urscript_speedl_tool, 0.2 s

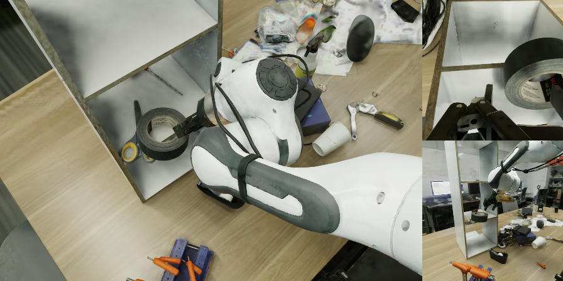R -49 711 402, -41 87 27, -76 -16 -63, 70. Camera 1115, -1 89 45, 100 1 0

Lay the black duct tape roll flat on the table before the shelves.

speedl(in_tool([-0.057, -0.008, 0.061, -0.03, -0.01, 0.01]), a=5)
rq_move(55)
